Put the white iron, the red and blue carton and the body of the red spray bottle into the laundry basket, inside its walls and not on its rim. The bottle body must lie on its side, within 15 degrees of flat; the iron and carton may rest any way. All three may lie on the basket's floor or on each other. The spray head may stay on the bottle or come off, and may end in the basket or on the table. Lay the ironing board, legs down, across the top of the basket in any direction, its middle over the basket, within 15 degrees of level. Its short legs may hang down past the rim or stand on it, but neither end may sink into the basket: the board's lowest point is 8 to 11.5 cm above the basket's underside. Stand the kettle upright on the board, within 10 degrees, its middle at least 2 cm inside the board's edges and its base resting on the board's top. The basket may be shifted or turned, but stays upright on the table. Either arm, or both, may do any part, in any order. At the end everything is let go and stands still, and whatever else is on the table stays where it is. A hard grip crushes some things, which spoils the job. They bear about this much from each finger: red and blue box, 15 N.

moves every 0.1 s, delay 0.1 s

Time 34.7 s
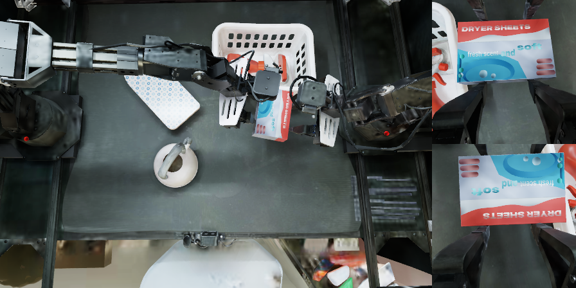C579 R550664302442580512517497598049 L529662307557581489481500402051

R493492534498500501500 L498495529499499501500
R491493535497500501500 L500495530499498500500
R489493535496501502500 L502497532
R488492535497502503500 L503500533
R487492536497502503500 L502503534499498501500
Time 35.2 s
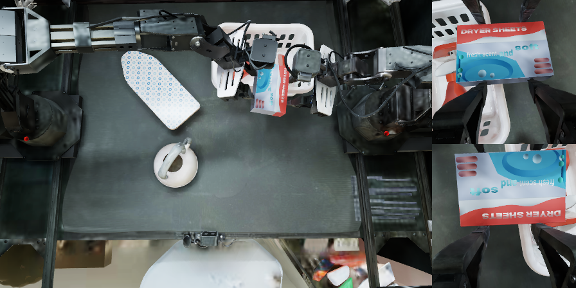C579 R549663319443582511514496599049 L528659322558581490483500401051

R486493536497501503500 L501509532499498502500
R487493537498501503500 L502510533
R487491535498501504500 L501511531
R487490524498501504500 L502511520
R487490520498501504500 L503510515498499501500
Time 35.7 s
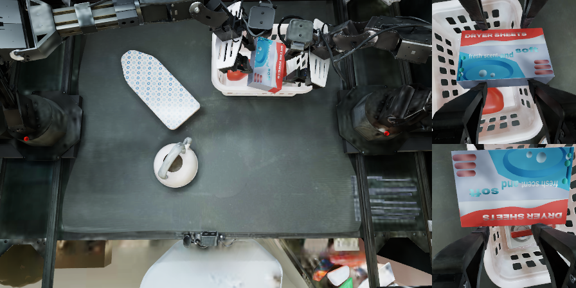C579 R548663334444582509513498599049 L527657337559581492485500401051

R487490518499499504500 L502511514
R488490520500499504500 L503510515
R488489515500500504500 L503511511
R488490512500500504500 L502512508499499502500
R487490510500500504500 L503511505
